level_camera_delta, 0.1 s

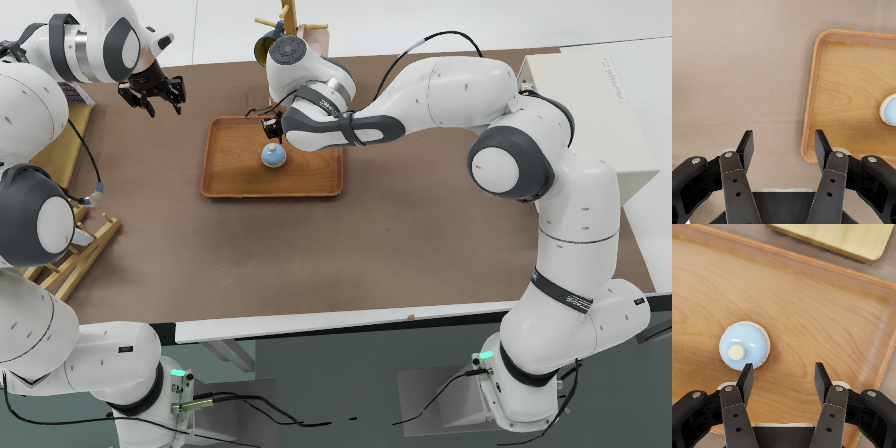R -131 950 732, -9 98 18, 96 4 29, 60. L -421 850 733, 1 100 4, 100 -2 9, 60. Camera 1042, -2 89 45, 100 2 0

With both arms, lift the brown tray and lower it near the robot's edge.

R588510496487520494501 L540584496498506502499
